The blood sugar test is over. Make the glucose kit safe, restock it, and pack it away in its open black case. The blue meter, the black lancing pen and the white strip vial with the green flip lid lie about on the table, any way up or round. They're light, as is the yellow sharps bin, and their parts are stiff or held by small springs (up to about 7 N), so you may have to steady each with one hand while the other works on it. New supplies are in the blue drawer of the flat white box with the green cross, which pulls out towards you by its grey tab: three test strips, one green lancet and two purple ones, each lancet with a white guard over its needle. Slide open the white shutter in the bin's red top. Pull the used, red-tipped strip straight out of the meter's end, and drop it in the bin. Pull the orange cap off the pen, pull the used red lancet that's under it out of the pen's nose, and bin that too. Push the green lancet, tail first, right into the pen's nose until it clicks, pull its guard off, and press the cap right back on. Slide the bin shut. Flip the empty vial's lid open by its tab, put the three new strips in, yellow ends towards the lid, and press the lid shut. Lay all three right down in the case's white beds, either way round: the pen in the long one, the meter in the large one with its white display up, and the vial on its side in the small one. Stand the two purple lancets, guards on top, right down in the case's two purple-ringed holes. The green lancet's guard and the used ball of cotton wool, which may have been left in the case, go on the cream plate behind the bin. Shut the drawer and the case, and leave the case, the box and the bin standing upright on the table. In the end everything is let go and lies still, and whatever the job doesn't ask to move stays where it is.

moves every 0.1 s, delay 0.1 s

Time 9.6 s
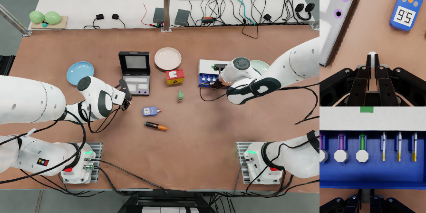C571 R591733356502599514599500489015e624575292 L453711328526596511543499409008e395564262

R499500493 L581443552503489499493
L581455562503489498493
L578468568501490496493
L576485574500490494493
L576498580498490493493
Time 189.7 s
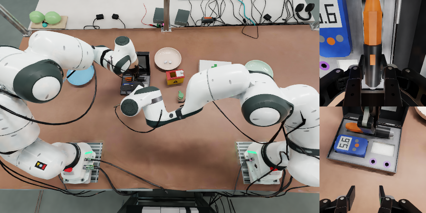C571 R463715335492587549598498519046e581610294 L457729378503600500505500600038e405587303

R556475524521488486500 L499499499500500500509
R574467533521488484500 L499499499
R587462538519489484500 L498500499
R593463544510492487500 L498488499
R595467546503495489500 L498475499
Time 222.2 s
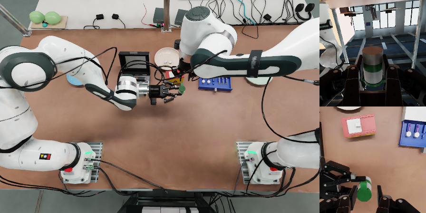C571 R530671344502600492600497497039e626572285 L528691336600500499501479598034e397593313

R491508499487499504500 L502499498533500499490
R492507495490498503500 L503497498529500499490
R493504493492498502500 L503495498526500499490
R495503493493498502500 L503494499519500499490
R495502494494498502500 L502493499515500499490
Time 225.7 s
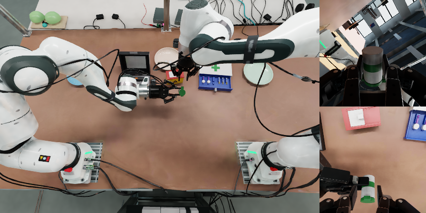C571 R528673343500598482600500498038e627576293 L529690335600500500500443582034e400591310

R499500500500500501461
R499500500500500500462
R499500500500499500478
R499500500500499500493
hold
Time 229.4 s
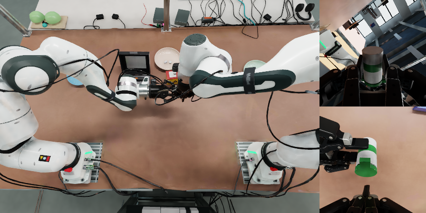C571 R528685318501598481600499501000e626570281 L529691336600500499501443582034e400592310

R497503503
R496501503
R496494500
R497487496
R497479493
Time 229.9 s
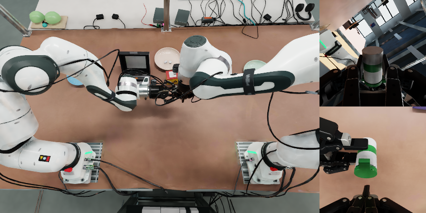C571 R528685318500598481600500499000e626569280 L529691335600500499501443582034e400592310

R498472489
R500470489
R503471490
R504479494
R504485496
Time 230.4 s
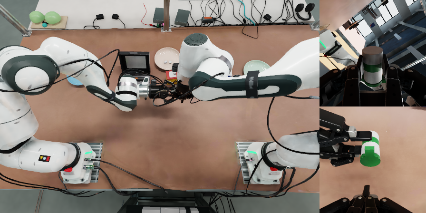C571 R526679315500598483600500497000e626568276 L529691335600500499501443582034e400592310

R504490498
R503492498
R503493498
R503493497
R502493498
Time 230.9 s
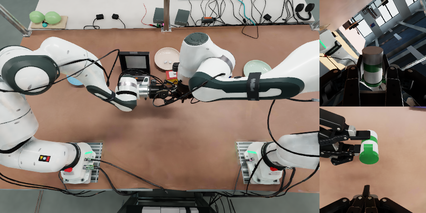C571 R527678315500598482600499498000e625567273 L529691335600500499501443582034e400592310

R501493499
R500495500
R500497500
hold
hold
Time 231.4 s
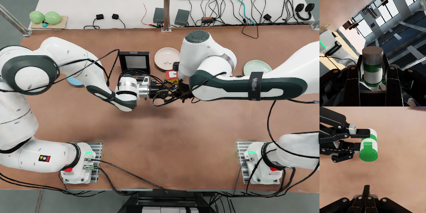C571 R527676314501598482600499499000e625567271 L529691335600500499501443582034e400592310

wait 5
R500495507
R500488514
R499478530
R499470543
R499479556
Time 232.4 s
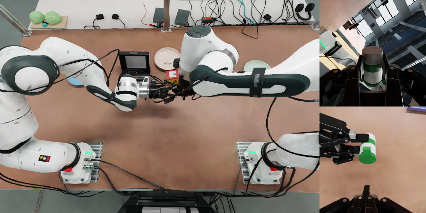C571 R528670319500598483600499498000e626567273 L529691335600500499501443582033e400592310

R498493563
R496511558
R493523549497499501500
R492527536496499500500
R492524527
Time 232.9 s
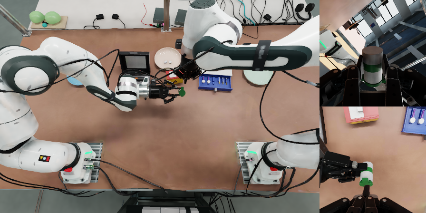C571 R530668339499598482600501499000e628571285 L529691335600500499501443582033e400592310

R492518517
R493513511
R495510507
R496510506502500497500
R497510507502501497500
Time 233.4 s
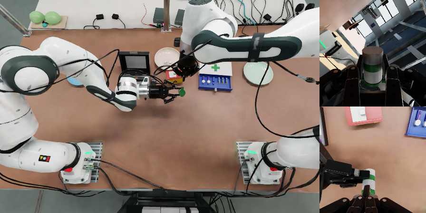C571 R528670341499598481600501500000e628575292 L529691335600500499501443582033e400592310

R497510506
R498509505
R499506504
R500502503
hold
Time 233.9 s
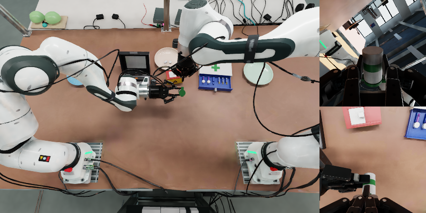C571 R528673343500598481600499498000e627576294 L529691335600500499501443582033e400592310

R500497500
R501497499
R501498498
R502499498
R502499499
R502499499
R503499499
R503499499
R503499499
R503499499
R502500499
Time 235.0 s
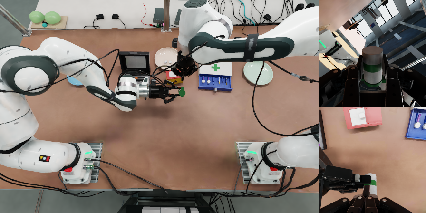C571 R527672343500598482600500498000e627576294 L529691335600500499501443582033e400592310

R502501499
R502501499
R501501499
hold
hold
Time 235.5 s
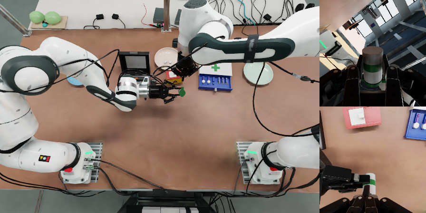C571 R528672343501598482600499498000e627576294 L529691335600500499501443582033e400592310

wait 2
R499505500
R499510499
R499514498
R499517499
R498517497
R498516496
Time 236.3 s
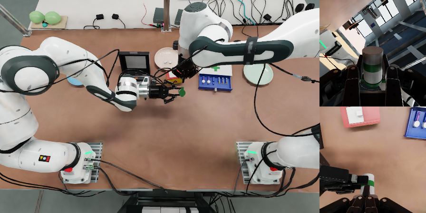C571 R529676341501598481600499498000e627576294 L529691335600500499501443582033e400592310

R497514493
R497512491
R497505489
R497499488
R498493487
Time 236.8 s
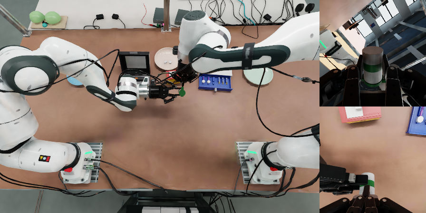C571 R528679338501598481600499499000e627575293 L529691335600500499501443582033e400592310

R498489485
R497487480 L500500502
R497486475 L500500503
R497490471498501502500 L499500503
R497493468498501502500 L499500503
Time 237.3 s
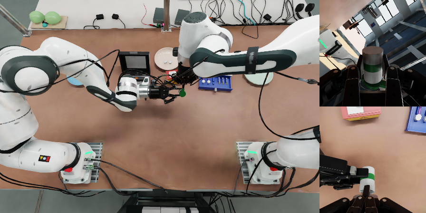C571 R528676332502599483600498499000e628573288 L529691335600500499501443582033e400592310

R497499468498501502500 L500500502
R497504469
R497509472
R497512475498501502500
R496516479498501503500
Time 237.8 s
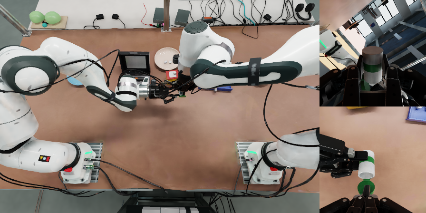C571 R529678324502599483600498500000e627570282 L529691335600500499501443582033e400592310

R496518481498502503500
R495518486498502503500
R495517489498502502500
R495511492498501502500
R495507493 L501497501
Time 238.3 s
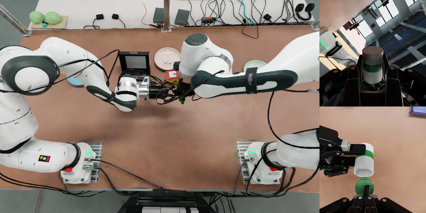C571 R529684321501599484600499499000e627569281 L529692335600501499501443582033e400592310

R495506493 L502496501
R495505493 L502496501
R495498490 L502496501
R495491487 L502496501
R495483483 L502496501
R495476479497501501500 L501496501
R496475480
R497477484 L498502499
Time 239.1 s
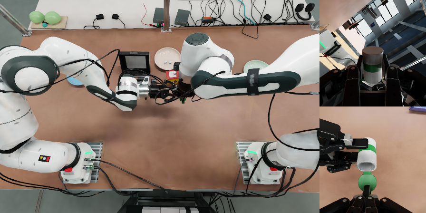C571 R528680316501598483600499496000e627568277 L530689336600499499500443582033e400592310

R498483490 L497505498
R497487495499498502500 L496506496
R497490497499498502500 L497506496
R496491497498498503500 L497506496
R495492497497498503500 L497506496
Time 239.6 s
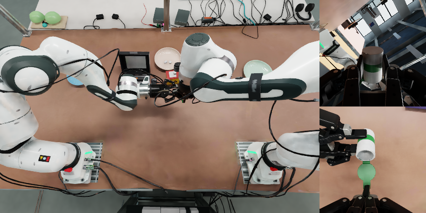C571 R529678315502599484600498496000e626567272 L530689336600499500500443582033e400592310

R494491497498498503500 L497505497
R495492498499498502500 L498504498
R496493499 L499502500
R497494500
R498495500
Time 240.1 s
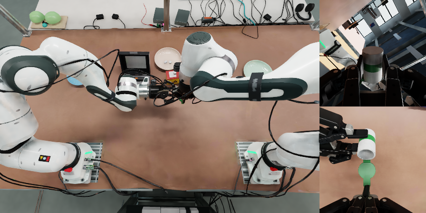C571 R528677314500598482600500498000e626567271 L529690335600500499500444583033e400591310

R498497500
hold
hold
hold
hold
R508502506500501500520
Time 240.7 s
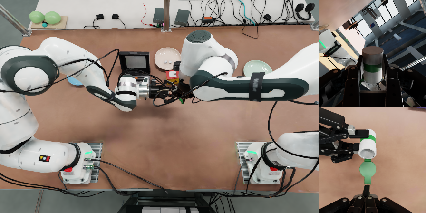C571 R528676315500598483600500498000e626566269 L529691335600500500500443582033e400591310

R518502513501501500520
R536504526504502500519
R554506537507502499506
R570513547512503497500
R579517552515504496500
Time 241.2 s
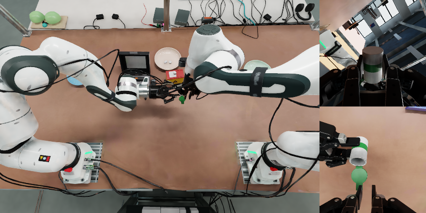C571 R540677324498599483600502497020e624565262 L529691335600500500500443582033e400591310

R580524553516504496500
R579529552515504497500
R576537549513504498500
R573542546511503499500
R570549544510503498500
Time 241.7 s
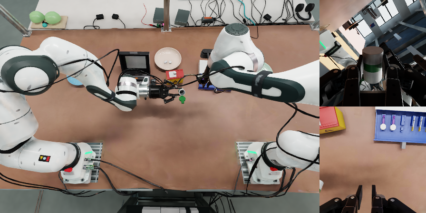C571 R567687343499600499600501492020e623565254 L529690335600500500500443582033e400591310

R569553543509502498500
R563559540508501498500
R556564537506500500500
R545566532505501502500
R535566528503502505500
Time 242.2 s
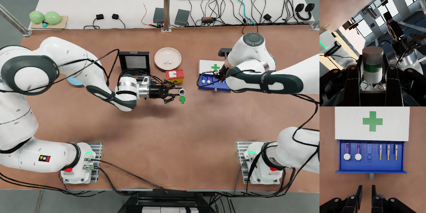C571 R595704360507599513599494489020e631566268 L529690335600500500500443582033e400591310

R520563520501501507500
R509560513500501507500
R495549506499500506500
R486539502499500504500
R482525499499499503500
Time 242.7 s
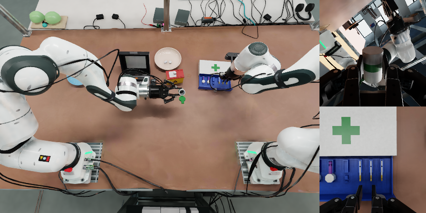C571 R603720366503599513599498487020e644571287 L529690335600500499500443582033e400591310

R483516498
R485511496
R488510495
R490511494
R490511494
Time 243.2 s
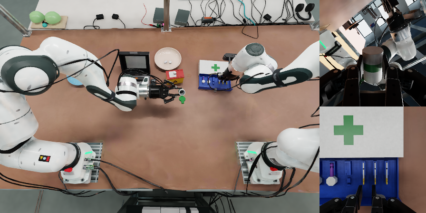C571 R601721367503599514599499487020e646573291 L529690335600500499501443582033e400591310

R491510494
R492509496
R496506498
R498502500
hold
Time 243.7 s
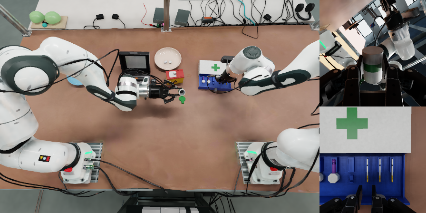C571 R599724365501599513599500488020e646574293 L529690335600500499501443582033e400591310

R500497502
R501497502
R501498501
R501498500
R501499499
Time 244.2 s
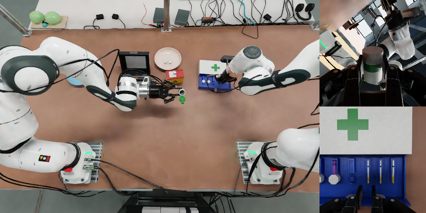C571 R599724366501599513599501488020e646575293 L529690335600500499501443582033e400591310

R501499499
R501499499
R501499499
R501499499
R501499499
R501499499
R501499499
R501499499
R501499499
R501502502
R501505506
R501510508
R501515510
R499520509
R497525507
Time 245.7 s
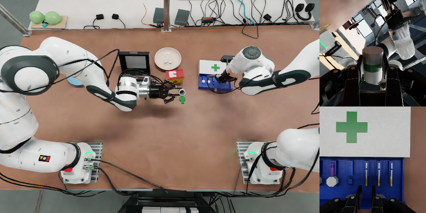C571 R600725367503599515599499489020e646575295 L529690335600500499501443582033e400591310

R496526505
R496525504
R496519503499501503500
R495514503
R495510503
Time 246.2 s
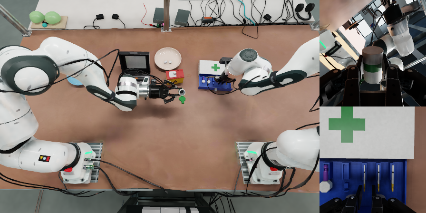C571 R601730367503599514599498489020e646578299 L529690335600500499501443582033e400591310

R496508503
R496508503
R496508503
R496508503
R497506502
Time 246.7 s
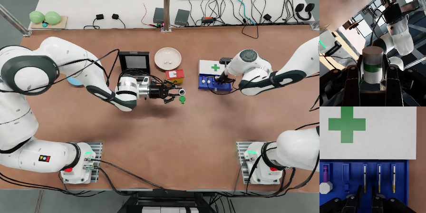C571 R600731368502599514599500488020e647579300 L529690335600500499501443582033e400591310

R498504501
hold
hold
R500498500
R501498500
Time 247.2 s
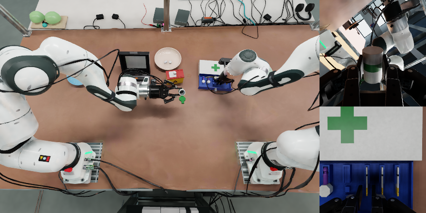C571 R599732369501599514599501488020e647580302 L529690335600500499501443582033e400592310

R501498500
R501498500
R501498499
R501498499
R501498499
R501498499
R501498499
R501498499
R501498499
R501498499
R501498499
R501498499
R501498499
hold
R501500498
R500500498
R500500497499500499480
R500500498499500499480
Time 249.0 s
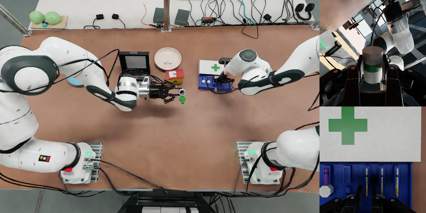C571 R599732369501599514599501488019e647580301 L529690335600500499501443582033e400592310

R500500498499500499481
hold
hold
hold
hold
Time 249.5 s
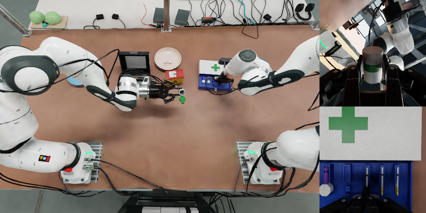C571 R599732368502599514599500489002e647580301 L529690335600500499501443582033e400592310

hold
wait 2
R500493499
R500486497
R499470494
R498456490
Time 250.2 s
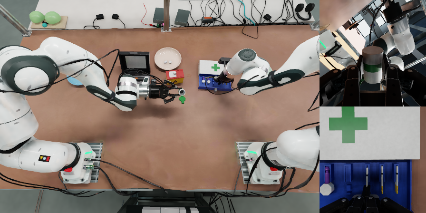C571 R599730368502599513599500487002e646577297 L529690335600500499501443582033e400592310

R488439483498497501497
R482429476495497499497
R476424472494496498497
R485444480497496497497
R483444482498496497497
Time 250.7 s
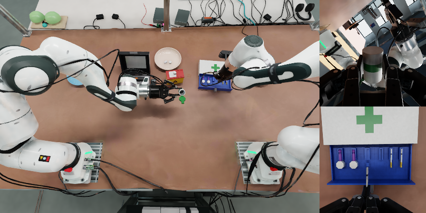C571 R588705358499600503599501487002e636568276 L529690335600500499501443582033e400592310

R479442482496496498497
R469432481494496499497
R459423482494495499497
R449419481493495501497
R442422477491495503497
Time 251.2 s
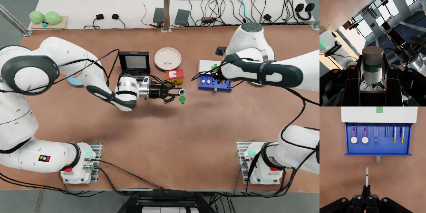C571 R576684344504599490599495490002e622565256 L529690335600500499501443582033e400592310

R439428475489496505497
R434439472487497506497
R430448469485498507497
R423465465483498507497
R417478463481498509497
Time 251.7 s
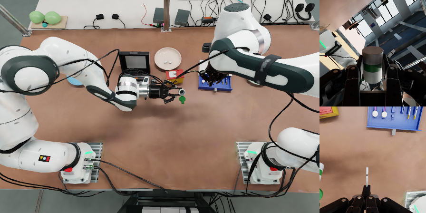C571 R556668329506597477600492495002e621566256 L529690335600500499501443582033e400592310

R420494467480498509497
R424504472479499510497e541528631
R437514487480500510497
R448522501482501509497
R464522518487501507497
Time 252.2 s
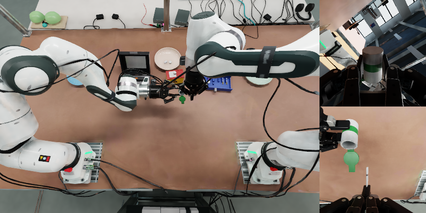C571 R534669312504591460600495499002e629569279 L529690335600500499501443582033e400592310

R476520527492502506497
R483512528497502505497
R487505525500502504497
R489501522502502503497
R490501521502501503497
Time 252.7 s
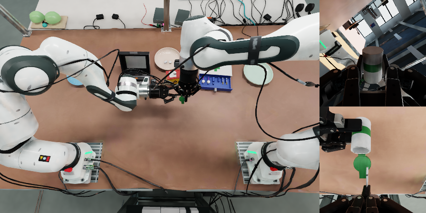C571 R530674314501588452600498499002e630576294 L529690335600500499501443582033e400592310

R491501520502501502497
R492502521502501502497
R492502517501502502497
R493503511
R495503505
